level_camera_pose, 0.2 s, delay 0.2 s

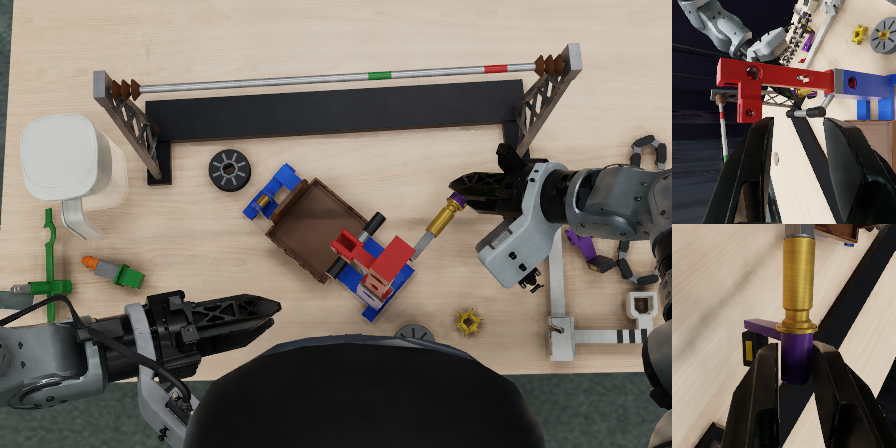R 130 746 173, -66 72 22, -58 -67 46, 15. L -59 624 39, 90 37 22, -29 90 -31, 28. Camera 821, 0 98 18, 100 0 0
R533687293434572522442433546015 L485656260590537522471590469028

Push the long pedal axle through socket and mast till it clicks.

R531687293432571521444432547000 L486657258592528529494582443029
